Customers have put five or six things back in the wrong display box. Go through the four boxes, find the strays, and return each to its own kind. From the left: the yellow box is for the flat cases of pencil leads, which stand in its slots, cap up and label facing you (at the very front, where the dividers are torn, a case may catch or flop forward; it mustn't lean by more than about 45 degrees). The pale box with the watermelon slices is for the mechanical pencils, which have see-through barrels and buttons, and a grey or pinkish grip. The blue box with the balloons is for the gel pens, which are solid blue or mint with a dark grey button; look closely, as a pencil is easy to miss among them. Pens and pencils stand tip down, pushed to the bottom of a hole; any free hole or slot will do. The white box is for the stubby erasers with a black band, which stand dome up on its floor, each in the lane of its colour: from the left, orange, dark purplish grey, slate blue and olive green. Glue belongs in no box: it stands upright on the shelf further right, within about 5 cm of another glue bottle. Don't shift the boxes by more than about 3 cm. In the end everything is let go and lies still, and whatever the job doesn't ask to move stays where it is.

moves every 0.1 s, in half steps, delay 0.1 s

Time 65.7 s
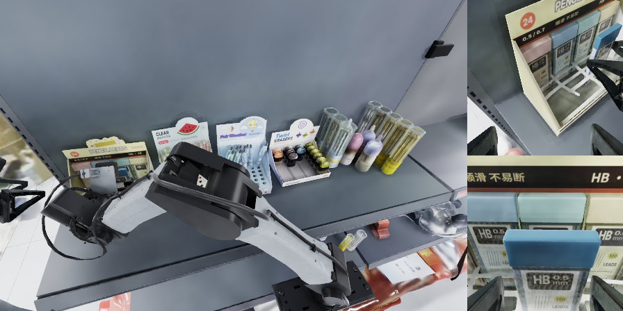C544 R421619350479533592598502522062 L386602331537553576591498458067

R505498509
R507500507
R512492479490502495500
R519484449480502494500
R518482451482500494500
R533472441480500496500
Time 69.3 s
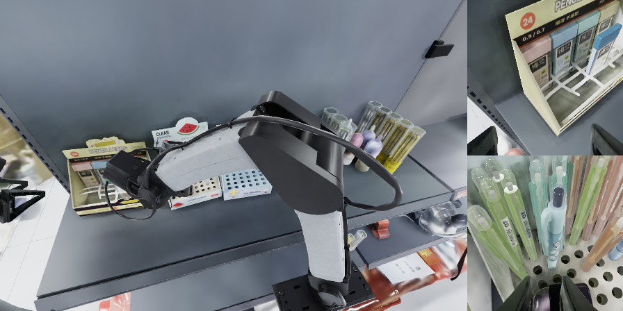C544 R462615353497563577600508498022 L386602331537553576591498458067

R506498501
hold
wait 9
R501508516498500502500
R499516528496500504500
R499520534
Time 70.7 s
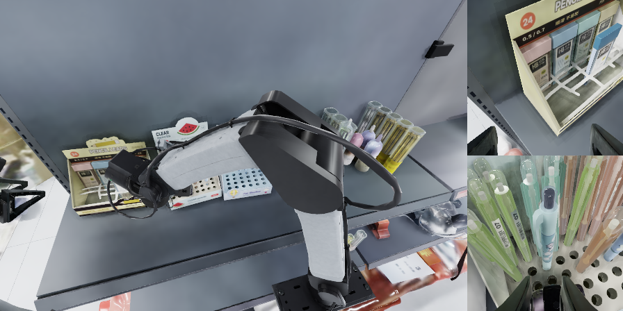C544 R463616355498564577600508496022 L386602331537553576591498458067

R497526532
R492532523
R492536519496496496500
R495536514494496495500
R495532514496496496500
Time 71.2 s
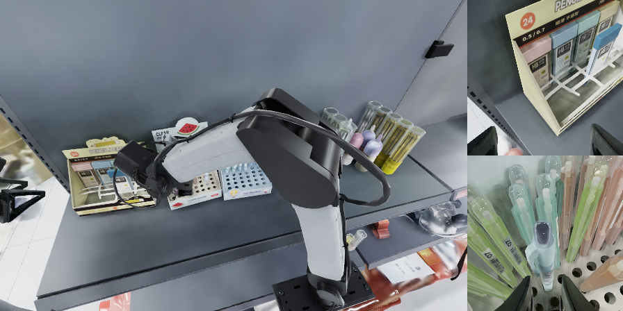C544 R464617360497564576599510495022 L386602331537553576591498458067

R493528513496496496500
R493530515
R494532518498496496500
R492528517
R493522511
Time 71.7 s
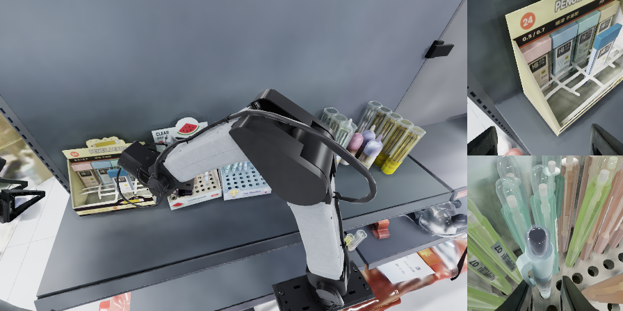C544 R464620362498565576599509495022 L386602331537553576591498458067

R493520507
R496522504
R496522504496496496500
R498522502496498496500
R498520502
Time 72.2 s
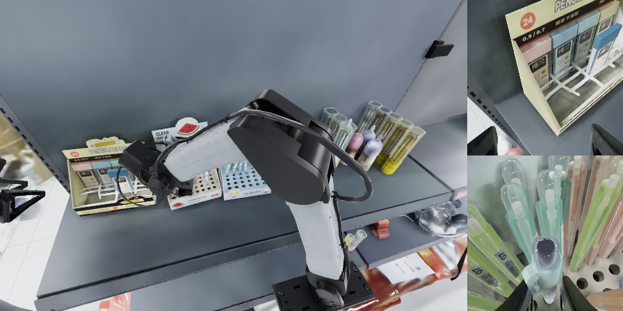C544 R463621363497565576599509496022 L386602331537553576591498458066

R498510502
hold
R498496502
R498496502
R498496502
R498496502
R498496502
R498496500
hold
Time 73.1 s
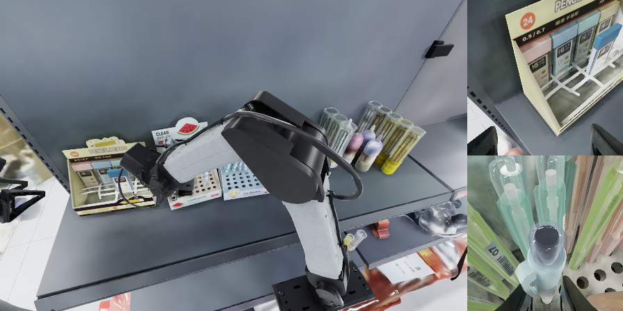C544 R463623363498566575600508496022 L386602331537553576591498458066

hold
hold
R500498500500500500484
R500498500500500500484
R502490500500500500494
R504480500
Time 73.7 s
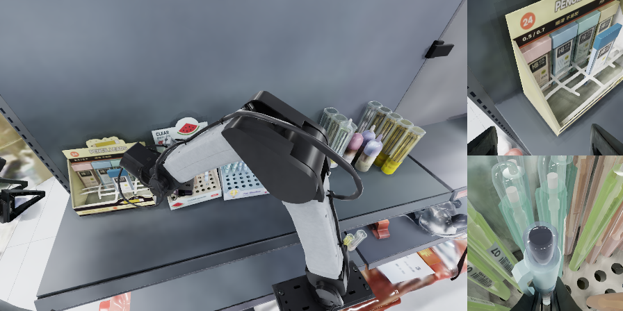C544 R463622363498566575600508496010 L386602331537553576591498458066

R506470501
R508462503
R510436501
R510408499
R510388497
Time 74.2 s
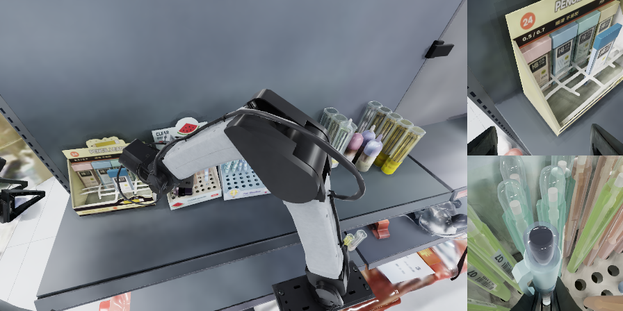C544 R463619364498567575600507496010 L386602331537553576591498458066

R514384495
R525420464
R534458433499498494500
R561486427501494492500
R581496431505492490500
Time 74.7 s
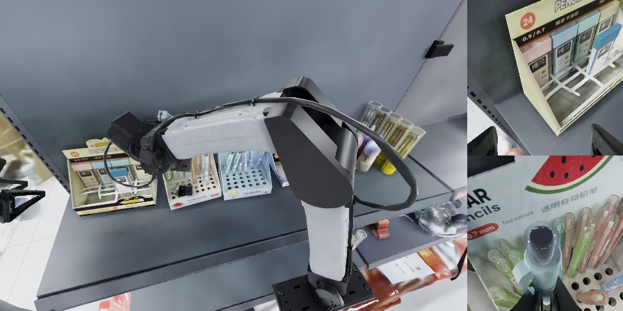C544 R464603360495566575599511497010 L386602331537553576591498458066

R580494457507494493500
R574482487512492497500
R574482505516488499500
R574488507514486497500
R577486515514486497500
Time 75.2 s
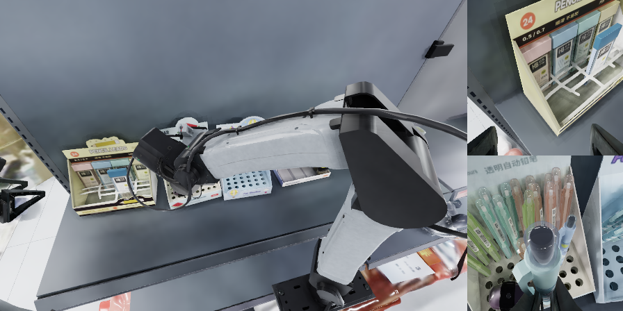C544 R480604352494565576600505503010 L386602331537553576591498458066

R571484514516482499500
R563490510514480497500
R563492516512478497500
R556494521512478499500
R552498521510480499500
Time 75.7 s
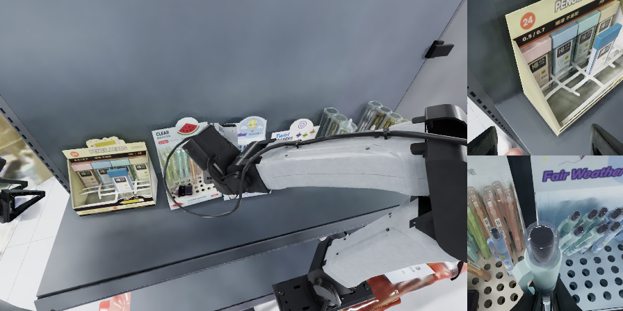C544 R497604356490560580599502510010 L386602331537553576591498458066

R530510521508482501500
R506516521506484501500
R496524520506486503500
R493520513504490502500
R493520507504492504500
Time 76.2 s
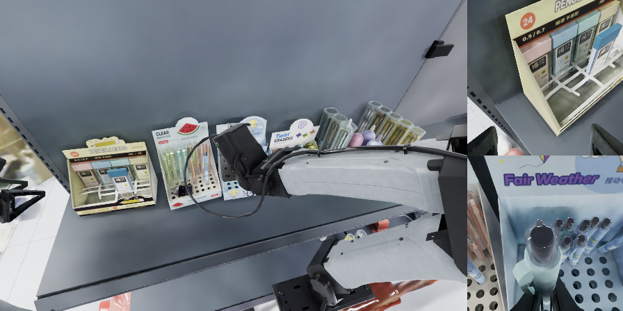C544 R504607360487558580599500516010 L386602331537553576591498458066

R492516501504494504500
R496520500504496504500
R496522498
R498522498
R498520498
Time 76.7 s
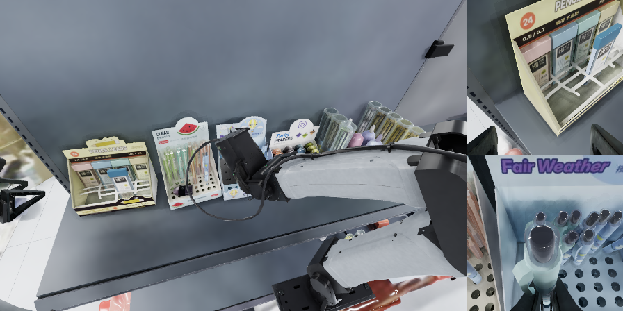C544 R504611361485558580598501517010 L386602331537553576591498458066

R498516498
R498510498
R498506498
R498506498
R498506496
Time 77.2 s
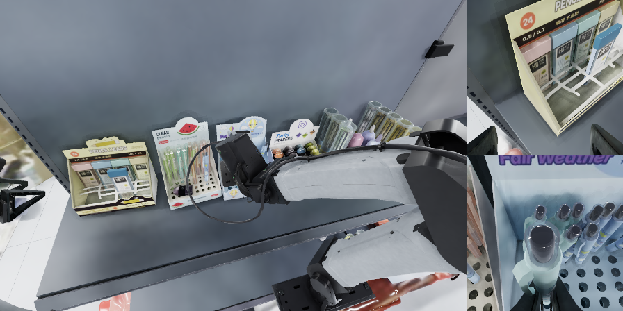C544 R503612361485557581598501517010 L386602331537553576591498458066

R500508496
R500506496
hold
hold
hold
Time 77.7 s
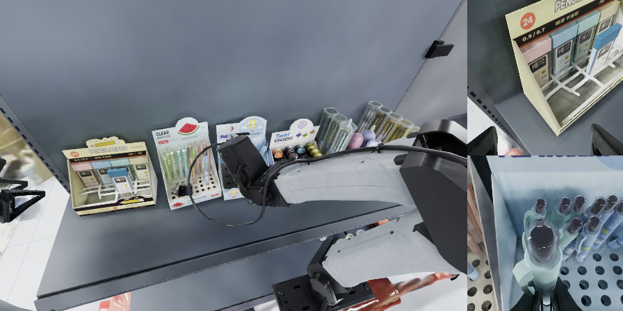C544 R503613361484557581598502518010 L386602331537553576591498458066

hold
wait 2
R500504500
R500510500
R500512500
R500516502
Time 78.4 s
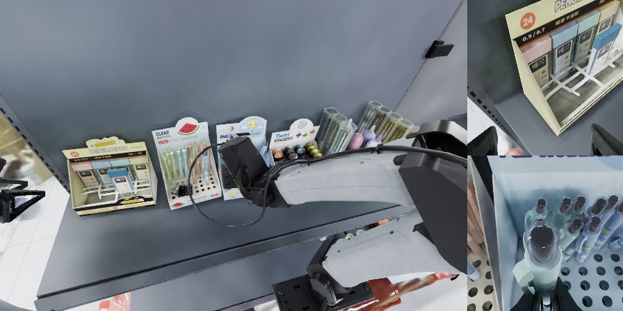C544 R503614361483557581598502519010 L386602331537553576591498458066

R498518502
R498516502
R498516502
R498516502
R498516502
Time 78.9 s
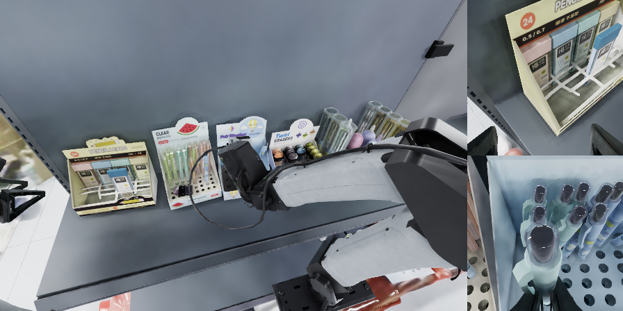C544 R503616360483557581598502519010 L386602331537553576591498458066

R500516502
R498516502
R498514502
R498518502
R498518502
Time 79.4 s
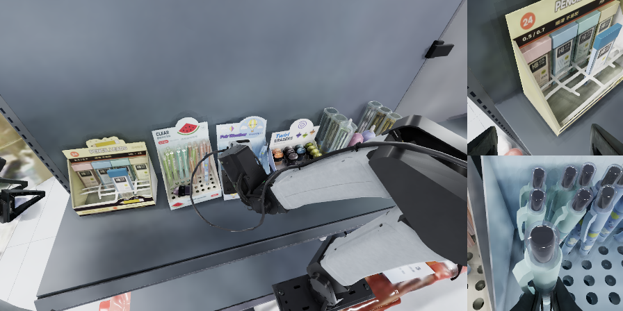C544 R503619360484557581598502519010 L386602331537553576591498458066

R498514502
R498516502
R498516502
R500516502
R500510502
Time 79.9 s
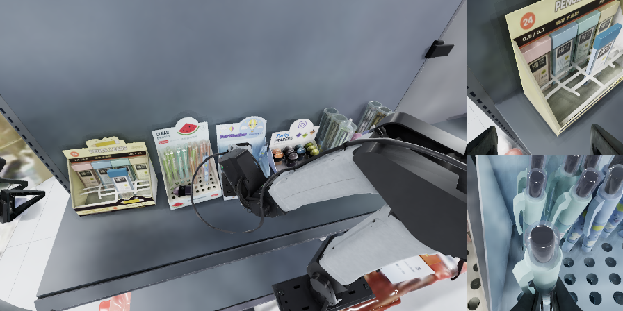C544 R503622360484557581598502519010 L386602331537553576591498458066

R498504502
hold
R500504500
R500504500
R500504500
hold
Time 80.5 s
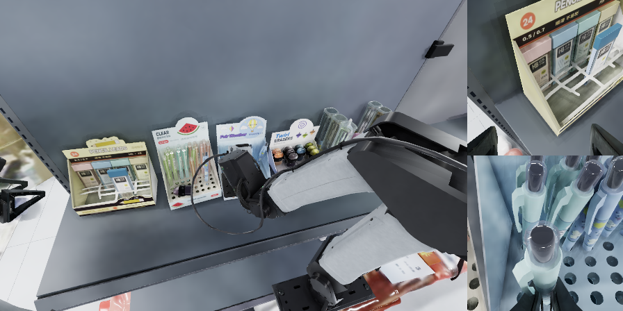C544 R503622361483557581598502519010 L386602331537553576591498458066

hold
hold
hold
R500500500500500500513
R500500500500500500513
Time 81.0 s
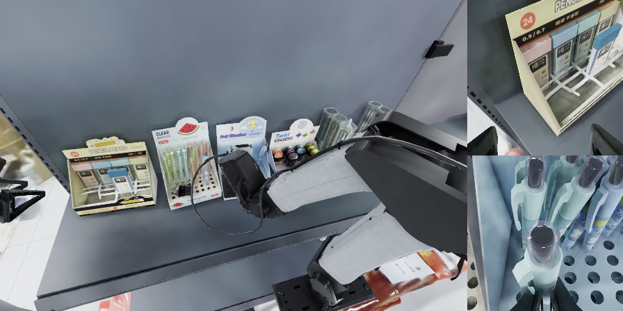C544 R503623361483557581598502519011 L386602331537553576591498458066

R500500500500500500509
hold
hold
hold
R504488482
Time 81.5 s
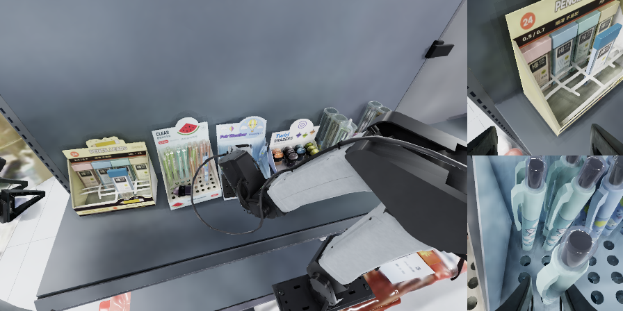C544 R503623361483557581598502519022 L386602331537553576591498458066

R507476463
R520478438492500497500
R525490420484502495500
R530534430481506492500
R535574443477508488500
R535596467481508486500
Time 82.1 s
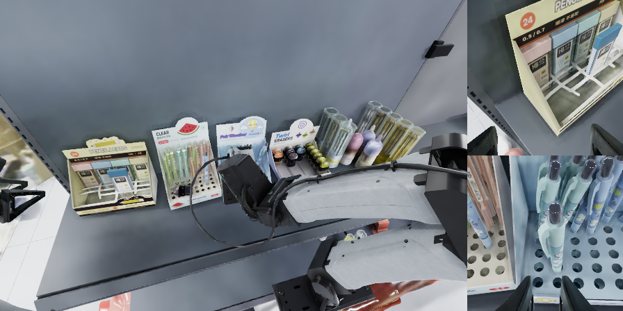C544 R504619351480558579598505521022 L386602331537553576591498458066

R523584486489506491500
R508554501
R497524516505504507500
R490510523507504511500
R494500528507502509500
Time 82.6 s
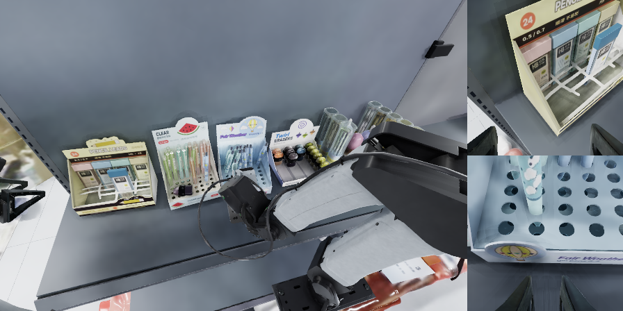C544 R507635348486566574598499519022 L386602331537553576591498458066

R497498528503502506500
R498494518
R497496516
R497496516
R498496518
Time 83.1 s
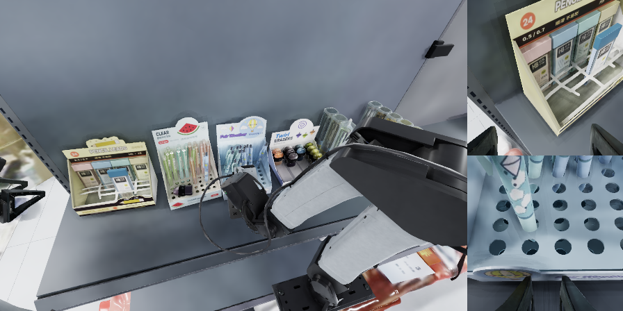C544 R508635351486565575598501517022 L386602331537553576591498458066

R496494522
R494492524
R494490524
R490486519
R489486515504498504500
